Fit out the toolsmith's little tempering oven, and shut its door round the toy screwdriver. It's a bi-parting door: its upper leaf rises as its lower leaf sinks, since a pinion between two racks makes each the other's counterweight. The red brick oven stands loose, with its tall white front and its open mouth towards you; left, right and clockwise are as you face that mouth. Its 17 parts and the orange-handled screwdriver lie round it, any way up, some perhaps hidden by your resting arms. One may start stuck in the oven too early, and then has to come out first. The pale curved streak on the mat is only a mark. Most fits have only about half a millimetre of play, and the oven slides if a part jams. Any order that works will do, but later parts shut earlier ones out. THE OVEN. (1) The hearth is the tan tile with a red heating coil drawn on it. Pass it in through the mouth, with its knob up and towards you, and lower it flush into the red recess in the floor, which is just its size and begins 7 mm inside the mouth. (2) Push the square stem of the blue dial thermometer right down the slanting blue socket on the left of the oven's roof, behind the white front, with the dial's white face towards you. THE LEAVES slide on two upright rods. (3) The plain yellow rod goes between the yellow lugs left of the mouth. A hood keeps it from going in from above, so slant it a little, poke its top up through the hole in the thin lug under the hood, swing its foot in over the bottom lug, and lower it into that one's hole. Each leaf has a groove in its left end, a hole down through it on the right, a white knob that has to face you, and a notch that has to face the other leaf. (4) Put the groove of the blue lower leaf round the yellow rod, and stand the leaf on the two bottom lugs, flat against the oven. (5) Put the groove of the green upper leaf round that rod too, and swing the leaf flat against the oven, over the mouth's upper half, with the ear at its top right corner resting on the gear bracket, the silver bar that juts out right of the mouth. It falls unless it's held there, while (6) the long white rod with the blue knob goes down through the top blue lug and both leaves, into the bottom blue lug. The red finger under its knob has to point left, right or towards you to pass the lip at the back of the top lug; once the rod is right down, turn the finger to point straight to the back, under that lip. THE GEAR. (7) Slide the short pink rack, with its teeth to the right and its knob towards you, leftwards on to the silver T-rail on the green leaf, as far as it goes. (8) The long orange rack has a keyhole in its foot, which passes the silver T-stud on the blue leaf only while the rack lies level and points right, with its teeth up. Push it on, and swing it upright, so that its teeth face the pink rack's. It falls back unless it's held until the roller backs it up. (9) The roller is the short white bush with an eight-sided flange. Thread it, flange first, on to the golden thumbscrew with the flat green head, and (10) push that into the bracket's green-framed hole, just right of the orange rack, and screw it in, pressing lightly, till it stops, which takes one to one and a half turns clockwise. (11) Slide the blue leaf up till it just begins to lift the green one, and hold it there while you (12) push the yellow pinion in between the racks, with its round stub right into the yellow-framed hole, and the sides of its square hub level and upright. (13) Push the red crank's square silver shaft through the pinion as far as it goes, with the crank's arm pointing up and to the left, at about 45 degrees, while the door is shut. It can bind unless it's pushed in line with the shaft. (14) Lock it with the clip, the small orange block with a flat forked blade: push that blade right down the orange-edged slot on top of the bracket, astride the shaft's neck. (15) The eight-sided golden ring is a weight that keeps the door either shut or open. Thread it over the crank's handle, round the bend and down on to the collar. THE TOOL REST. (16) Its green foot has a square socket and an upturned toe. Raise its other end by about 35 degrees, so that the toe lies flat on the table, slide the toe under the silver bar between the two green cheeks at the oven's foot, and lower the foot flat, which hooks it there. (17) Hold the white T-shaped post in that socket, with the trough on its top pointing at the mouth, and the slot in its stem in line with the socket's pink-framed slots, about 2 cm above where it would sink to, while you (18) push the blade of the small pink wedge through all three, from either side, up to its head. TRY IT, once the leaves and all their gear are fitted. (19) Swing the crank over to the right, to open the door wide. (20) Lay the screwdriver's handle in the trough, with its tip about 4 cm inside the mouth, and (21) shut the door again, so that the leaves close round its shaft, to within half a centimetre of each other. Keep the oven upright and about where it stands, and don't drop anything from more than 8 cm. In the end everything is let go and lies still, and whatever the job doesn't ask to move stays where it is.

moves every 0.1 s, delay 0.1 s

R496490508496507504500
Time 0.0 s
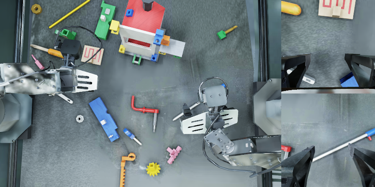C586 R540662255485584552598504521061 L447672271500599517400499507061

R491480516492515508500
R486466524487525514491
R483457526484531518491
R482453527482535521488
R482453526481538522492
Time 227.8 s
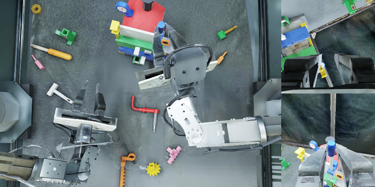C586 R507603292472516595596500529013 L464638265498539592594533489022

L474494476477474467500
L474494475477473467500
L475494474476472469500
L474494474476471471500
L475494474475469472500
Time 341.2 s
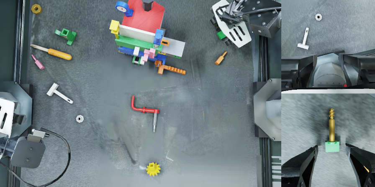C586 R567678316515598510553500415049 L426628235501600500525500597037

R498504496
R497503496
R497503496
R497502496
R497502496
R497502496
R498502497
R498502497
R498502497
R498502497
R498502497
R498502498
R498502498
R499501498
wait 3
R499501499
hold
hold
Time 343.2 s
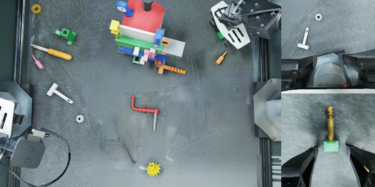C586 R567679315515598509553500415049 L426628235501600500525500597037

hold
R499500500501500500460
R499500500500500499460
R499500500500500500464
R499500500500500500475
R499500500500500500475
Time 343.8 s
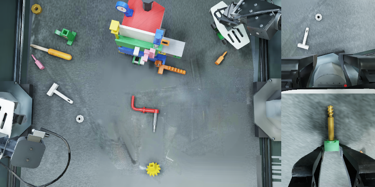C586 R566680315515598510554500416025 L426628235501600500525500597037

R499500500500500500475
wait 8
R499489501
R500480500
R498469491501495500490
R496463483501490501490
R490473461501484501490
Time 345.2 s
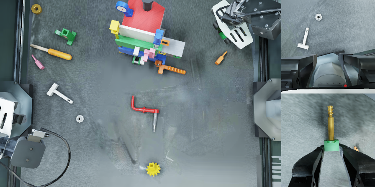C586 R566673313516598509556499417025 L426628235501600500525500597037

R487485442500481501490
R479496432499480500490
R476501430499480500490
R471503433500482500490
R467503436500483500490
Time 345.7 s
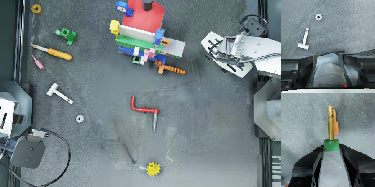C586 R557669287511599513577499436025 L426628235501600500525500597037

R462502440500483500490
R457501443500484500490
R451499445500484500490
R448499447500485500490
R444497450499486501490
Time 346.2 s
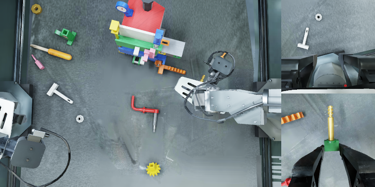C586 R539670260508599515591499458025 L426628235501600500525500597037

R443496452499486501490
R441495456500486501490
R438494457500486501490
R436495459500486501490
R435495461499486501490
